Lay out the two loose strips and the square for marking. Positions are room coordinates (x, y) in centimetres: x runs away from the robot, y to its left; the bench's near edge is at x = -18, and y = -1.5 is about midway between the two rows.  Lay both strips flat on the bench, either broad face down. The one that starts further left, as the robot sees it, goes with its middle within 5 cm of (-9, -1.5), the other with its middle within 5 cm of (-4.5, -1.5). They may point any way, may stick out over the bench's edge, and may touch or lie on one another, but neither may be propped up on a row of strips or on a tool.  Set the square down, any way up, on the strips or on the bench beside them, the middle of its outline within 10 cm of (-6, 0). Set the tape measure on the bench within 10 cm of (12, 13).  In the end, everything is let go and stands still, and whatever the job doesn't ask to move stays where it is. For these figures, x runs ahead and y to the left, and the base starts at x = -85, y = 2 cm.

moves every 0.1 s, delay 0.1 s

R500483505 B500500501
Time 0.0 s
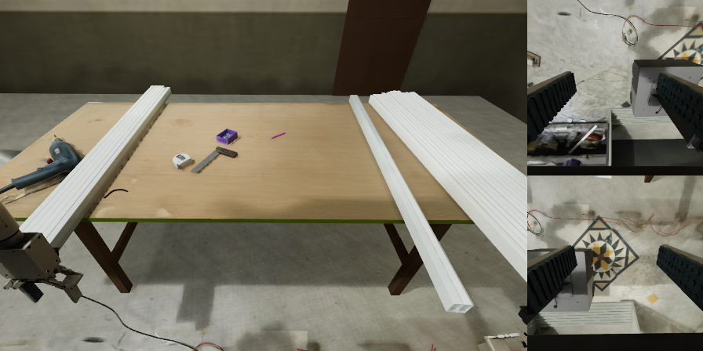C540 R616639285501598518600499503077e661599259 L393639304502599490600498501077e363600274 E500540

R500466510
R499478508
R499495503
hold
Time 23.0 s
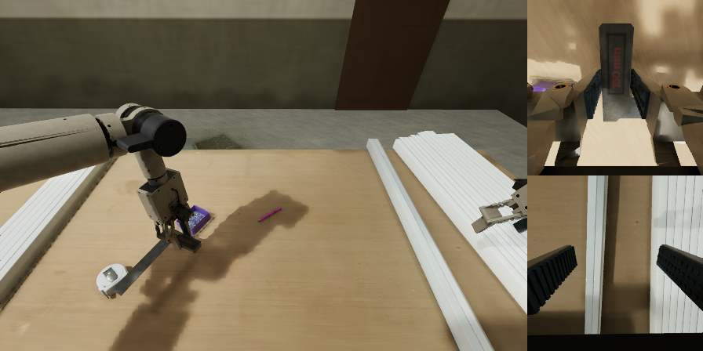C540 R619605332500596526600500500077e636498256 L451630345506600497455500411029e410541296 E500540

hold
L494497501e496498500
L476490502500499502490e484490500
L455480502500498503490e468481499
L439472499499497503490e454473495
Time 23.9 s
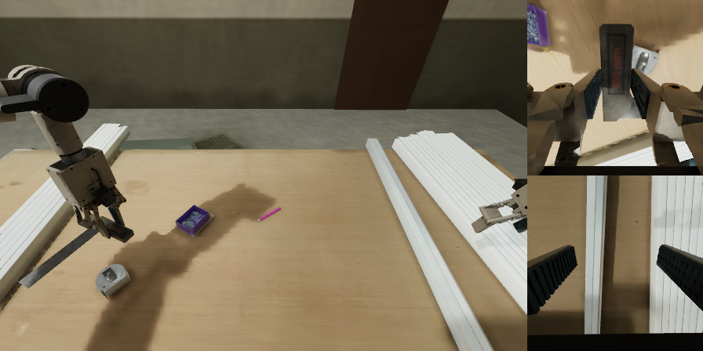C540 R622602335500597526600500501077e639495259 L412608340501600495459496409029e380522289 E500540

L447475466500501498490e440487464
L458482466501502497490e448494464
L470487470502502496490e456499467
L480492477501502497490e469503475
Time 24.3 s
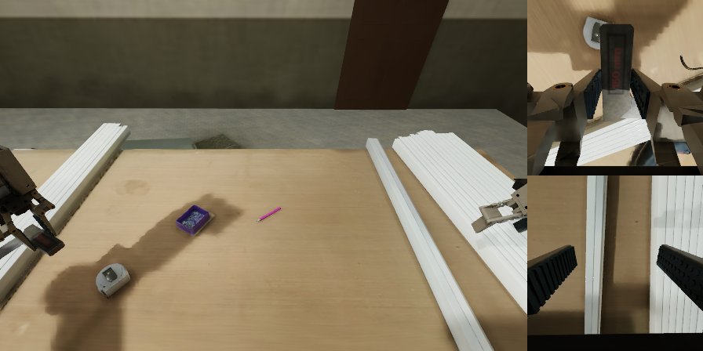C540 R622602335500597526600500501077e639495259 L392600324505600496457499410029e358518276 E500540

L489496487e483503486
L497499496e494501494
hold
hold
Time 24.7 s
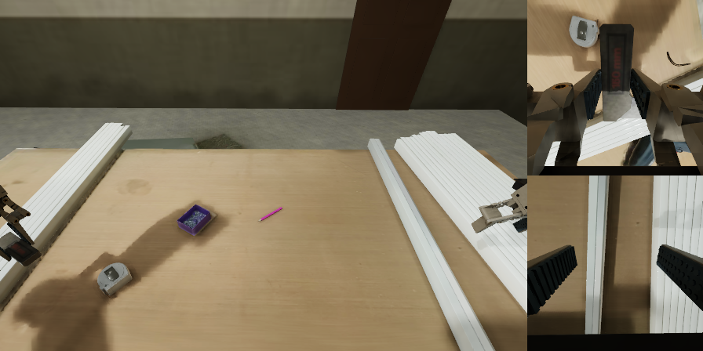C540 R619605332500597526600500500077e636498256 L387602319506600496455499411029e348521269 E500540

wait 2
B496501500
B492503500
B487505499
B484506499
B482507500
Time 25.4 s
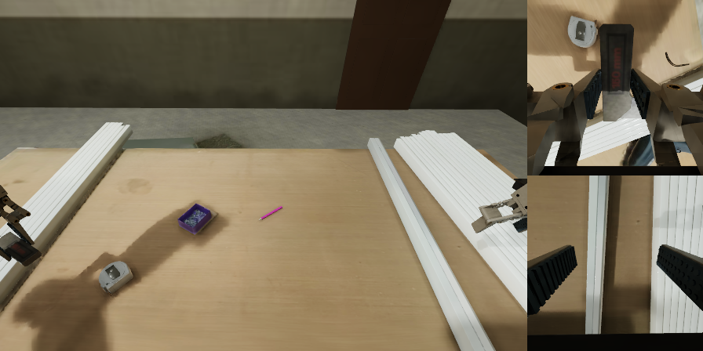C539 R616605335500597526600500502077e634498260 L384602320506600496457499410029e347521269 E500540

B482508500
B482508500
B482508500
B482508500
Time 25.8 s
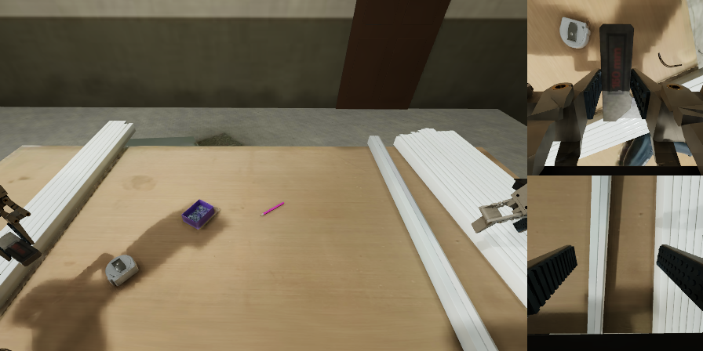C540 R618601330500597526600500501077e636494254 L386598317506600496456499410029e348518266 E500540

B482507500
B482507500
B482507500
B482508500
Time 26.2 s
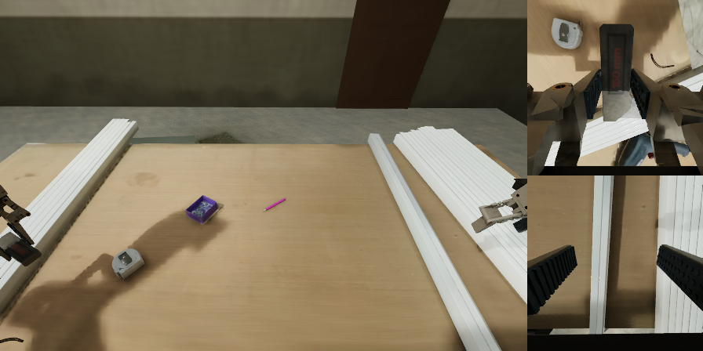C540 R615608333500597526600500500077e632501257 L382605321506600496455499411029e344524270 E500540

B482508500
B482508500
B482508500
B482508500
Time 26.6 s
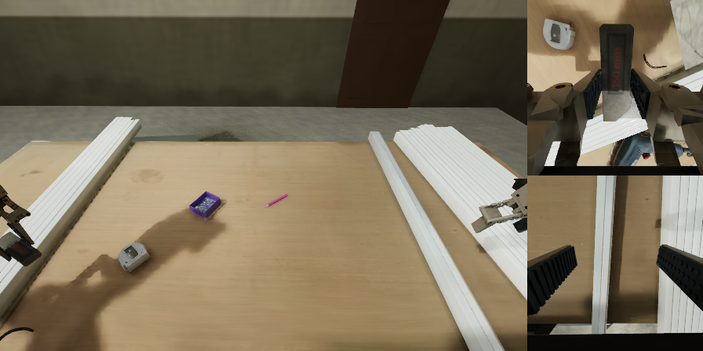C539 R619606331500597526600500501077e637499255 L387603317506600496456499410029e349522266 E500540

B482508500
B482507500
B482507500
B487505500
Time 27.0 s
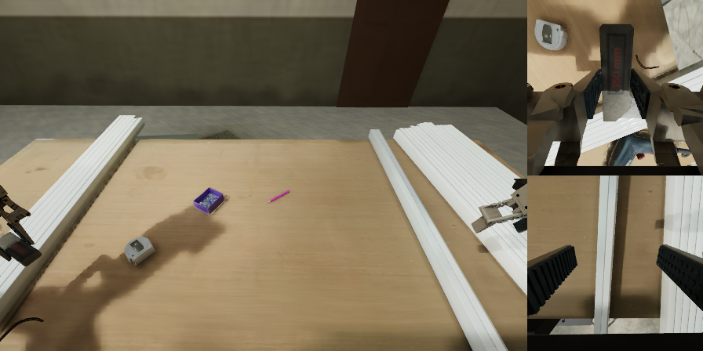C540 R618605331500597526600500500077e635498255 L385602318506600496455499411029e347522268 E500540

B491504500
B495502500
hold
hold
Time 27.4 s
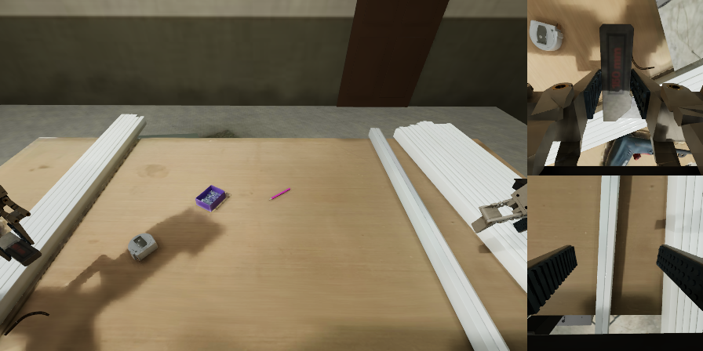C539 R619604333500597526600500501077e636497259 L387601319506600496456499410029e349520268 E500540

hold
R500506506500501500500e498503507
R499519522501503500500e493510523
R497535539503504500500e488519539
R495547545504504500500e484528547
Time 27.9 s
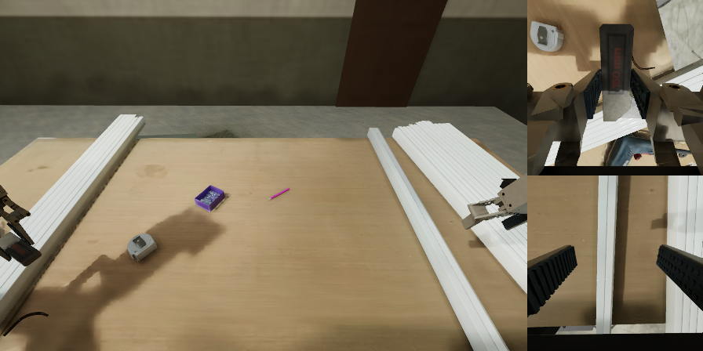C539 R618612344501596529600500497077e633502268 L387601319506600496456499410029e349520268 E500540

R494552542504503500500e483532546
R494547533503502499500e486532538
R496531518501502499500e491522523
R498512506e496508508
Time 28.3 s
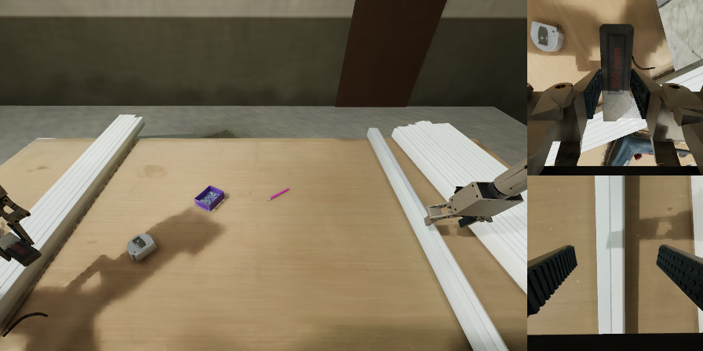C539 R615630359503594534600500493077e628512283 L386601319506600496456499410029e349520268 E500540

R500502501
hold
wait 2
R499504500500499500485
R499508500501499500485
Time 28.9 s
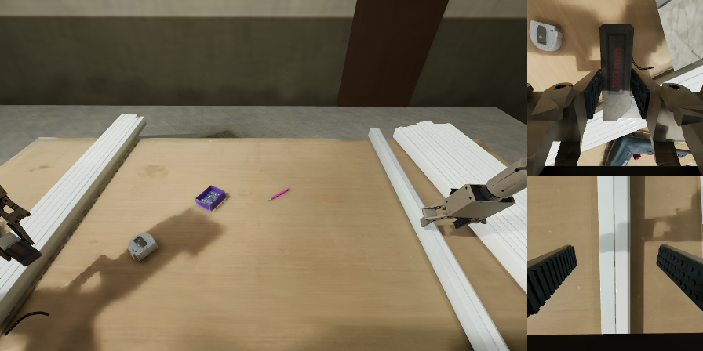C539 R615632359503594534600500493073e627515284 L386601319506600496456499410029e349520268 E500540

R499510499501500501490
R500510499
R500509500
R500508500
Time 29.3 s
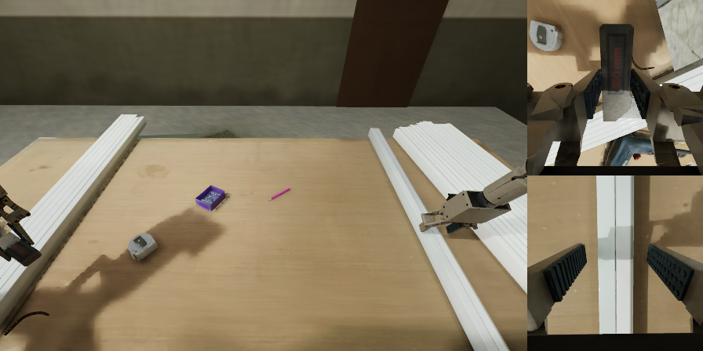C539 R615636359502594535600501493062e628516286 L386601319506600496456499410029e349520268 E500540

R500507499
R500507499
R500507500
R500507500
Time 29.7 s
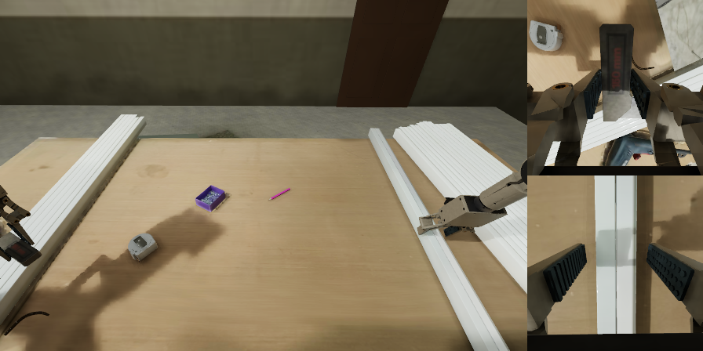C539 R615639358502594535600501493062e628518287 L386601319506600496456499410029e349520268 E500540

R500506500
R500506500
R500505500
R499504500
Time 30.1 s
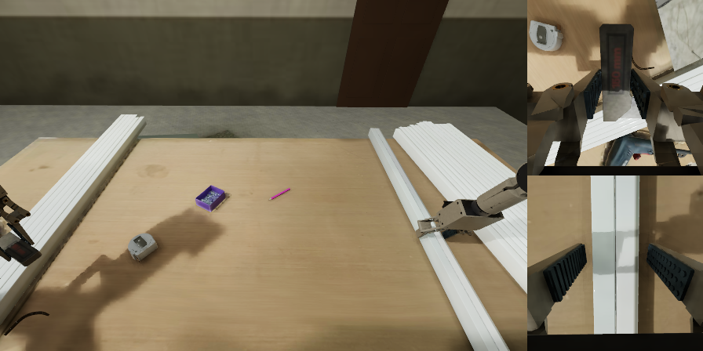C539 R615642358502594535600501493062e628520288 L386601319506600496456499410029e349520268 E500540

R499503500
R500503500
R500502500500500500460
R500500500500500500460
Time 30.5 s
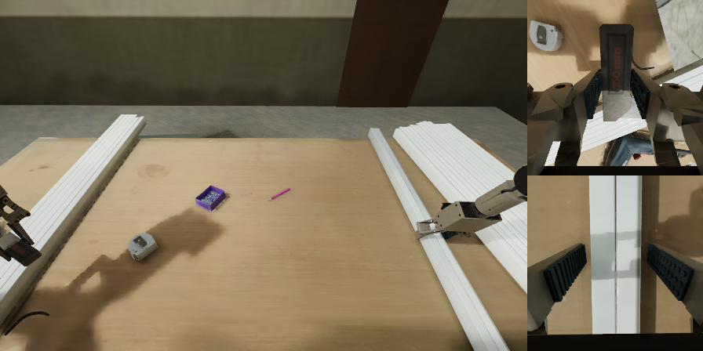C539 R615643358502594535600501494051e628521289 L386601319506600496456499410029e349520268 E500540

R500500500500500500460
R500500500500500500462
R500500500500500500461
R500500500500500500461
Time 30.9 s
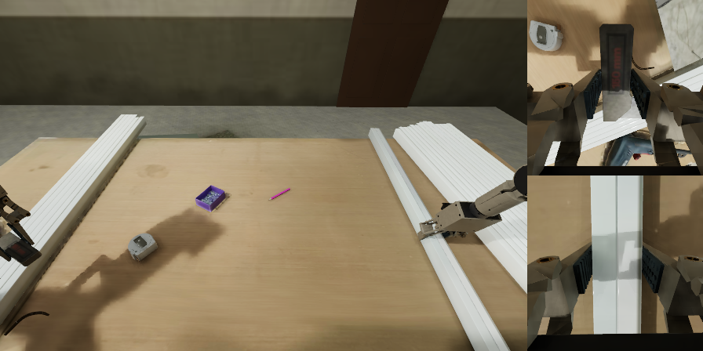C539 R615643358502594535600501494040e628520288 L386601319506600496456499410029e349520268 E500540

hold
R500496500
R500493500
R500487501
R500482501
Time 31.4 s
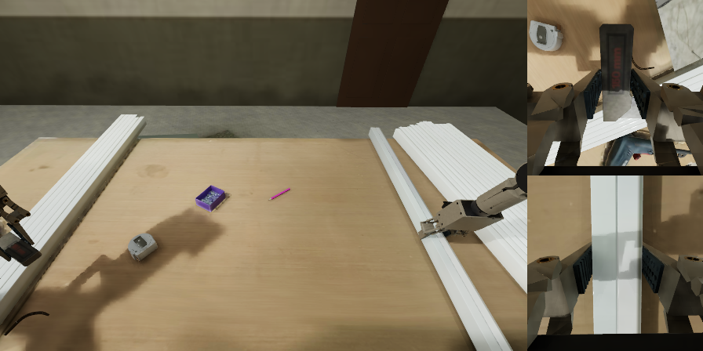C539 R615640358502594534600501494040e628518287 L386601319506600496456499410029e349520268 E500540

R500475501
R500469501
R500466501
R500466501
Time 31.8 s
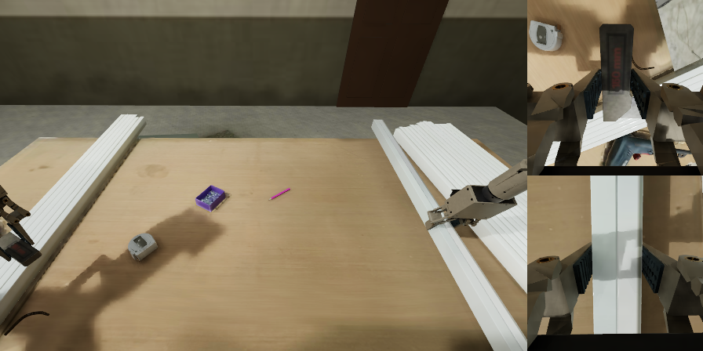C539 R615627358502594534600500493040e628512283 L386601319506600496456499410029e349520268 E500540

R500474502
R500482502
R500491501
R499498501
